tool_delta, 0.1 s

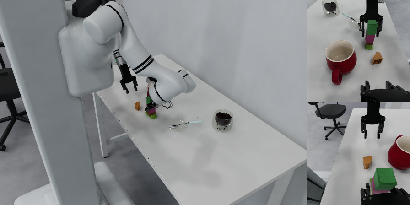R -10 727 1039, -36 76 53, 82 0 57, 50. L -121 724 1206, 32 82 -48, -83 0 -55, 45. Camera 780, 0 56 83, 100 0 0

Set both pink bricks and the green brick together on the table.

R499502506500499501499 L500500500500500500501
